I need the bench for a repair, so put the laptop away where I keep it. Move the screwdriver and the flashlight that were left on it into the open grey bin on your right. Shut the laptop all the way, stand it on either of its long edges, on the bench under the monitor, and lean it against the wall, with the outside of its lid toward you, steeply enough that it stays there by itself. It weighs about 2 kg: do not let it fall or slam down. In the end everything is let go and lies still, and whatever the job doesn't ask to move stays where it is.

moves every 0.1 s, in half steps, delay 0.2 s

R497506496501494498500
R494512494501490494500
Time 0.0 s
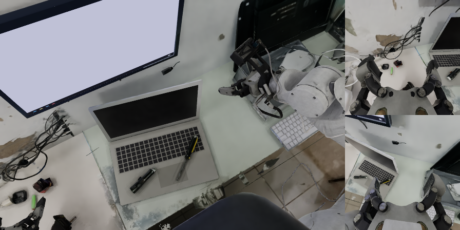C564 R540651353445559560573499568121e631653279 L388674275479522595598499521120e455704177

R493522492500484491500e507486495
R491524491501480489500
R489534487501474487491
R486540483500470484492
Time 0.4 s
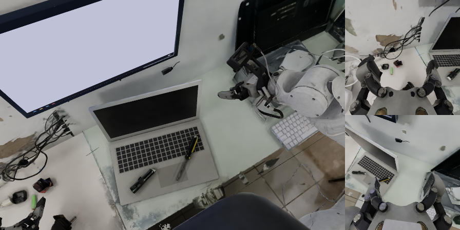C564 R539653351442560555566495575121e631652279 L388674275479522595598499521120e455704177

R486542483501468482491
R486538483502468483495
R488538484502468483492
R486536483502468483495
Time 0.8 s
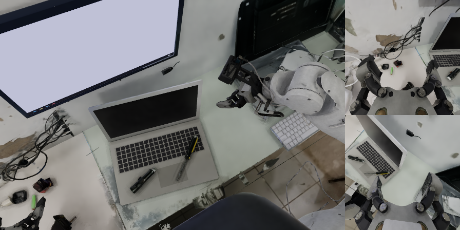C564 R536661347438567542546488588110e632648279 L388674275479522595598499521120e455704177

R481534485501468485493
R479532484503468486495
R481534485503468486493e476516523
R482536483501468485495e479506522
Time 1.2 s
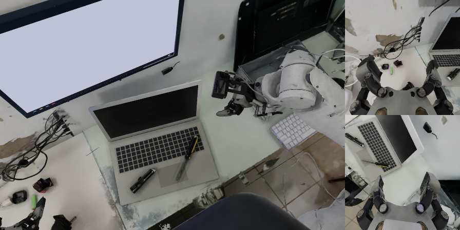C564 R533669343439574528521482596102e628652283 L388674275479522595598499521120e455704177

R485536482502468483493
R482534483501466485495
R480536482501466485493
R480536482501468485495e475496525
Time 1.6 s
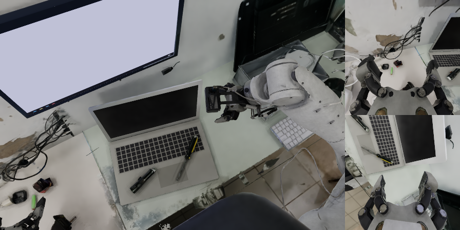C564 R530677340444581515495479598094e623655288 L388674275479522595598499521120e455704177

R481536480501466485493e478486524
R486536483502466483495
R482536483502468483493
R480536482502468483495
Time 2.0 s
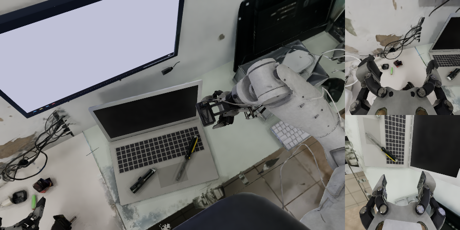C564 R527685336451587503468479592086e617656293 L388674275479522595598499521120e455704177

R481536480503472481493
R490520490502486488495
R496504498499490497500e518390505
R494516494504486493500e510326508
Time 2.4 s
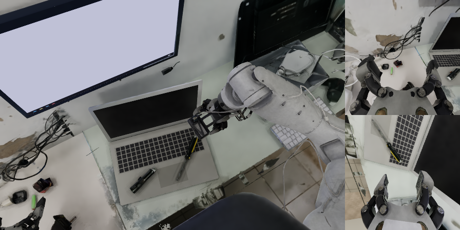C564 R524692332463593495448483584077e612653298 L388674275479522595598499521120e455704177

R510514503502482492500e492274498
R514526503503474486495e453256495
R523536504504466480495e423270494
R538544510506460472493e402292492
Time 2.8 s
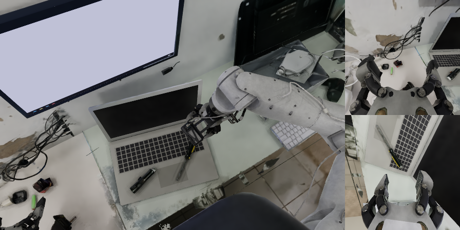C564 R517694328463593491440484578075e609637301 L388674275479522595598499521120e455704177

R549544515508460468495e395330488
R550528521510472474500e416380486
R533520516510480478500e437434490
R507518504506482485500
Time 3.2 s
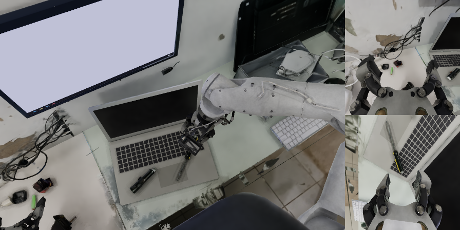C564 R517701326475596485423490562068e597613302 L388674275479522595598499521120e455704177

R495518493500484491500
R495516493499488493500
R496512495501490494494e461478497
R497514496501490494494e460476494
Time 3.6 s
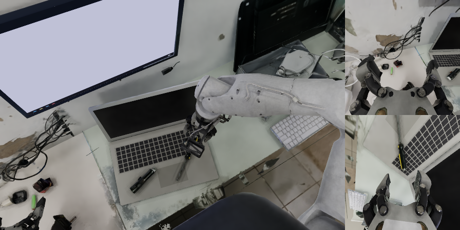C564 R519705326486598486415495552067e587605302 L388674275479522595598499521120e455704177

R500512500503490495500
R498510499503490495500
R497512496501490494500e460484494
R496508495499494497500e458476489
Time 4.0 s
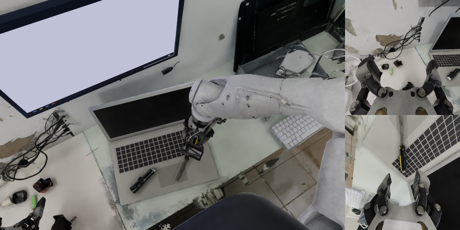C564 R518707325491599486411498546062e581602301 L388674275479522595598499521120e455704177

R504502505
R503498506
hold
hold
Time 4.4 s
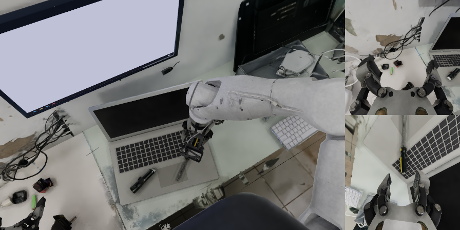C564 R517708324493599485410500543062e575600300 L388674275479522595598499521120e455704177

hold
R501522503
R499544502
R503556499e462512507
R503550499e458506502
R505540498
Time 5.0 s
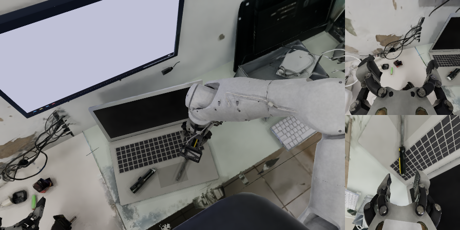C564 R517713325492599486410499543062e574602302 L388674275479522595598499521120e455704177

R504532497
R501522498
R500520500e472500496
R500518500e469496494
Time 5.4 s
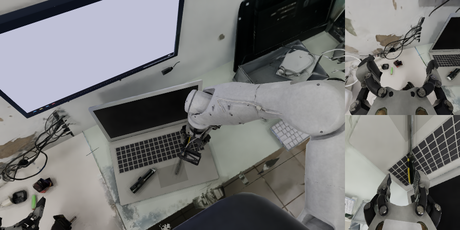C564 R517720325493599486410500543062e568603302 L388674275479522595598499521120e455704177

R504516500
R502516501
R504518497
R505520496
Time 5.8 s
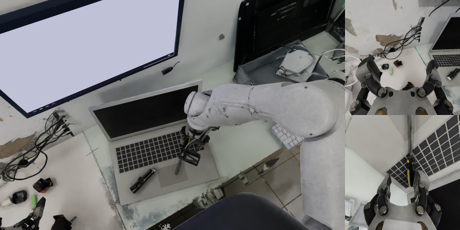C564 R516723326492599486410499543062e564604302 L388674275479522595598499521120e455704177

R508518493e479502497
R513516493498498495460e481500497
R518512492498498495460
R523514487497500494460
